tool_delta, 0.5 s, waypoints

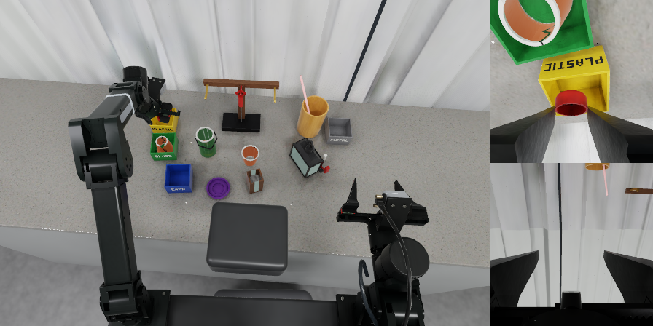R 281 618 258, 7 8 99, -100 4 7, 84. L -268 836 594, 10 91 40, -97 1 24, 33. Camera 920, 0 89 45, 100 0 0

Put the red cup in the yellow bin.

R500500500 L496511521497500495494
